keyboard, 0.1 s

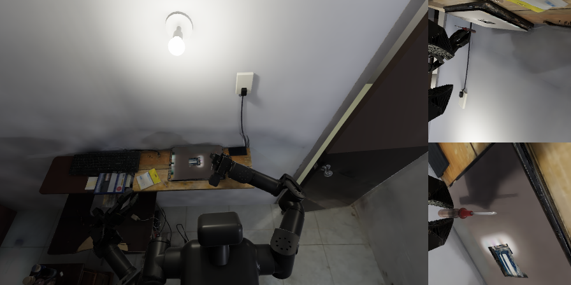R -15 1123 662, -19 75 64, -89 -41 21, 15. L -415 1046 408, 61 -18 78, -30 -96 1, 41. Camera 1206, -2 83 56, 100 2 0

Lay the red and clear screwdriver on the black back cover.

R> f1 x15
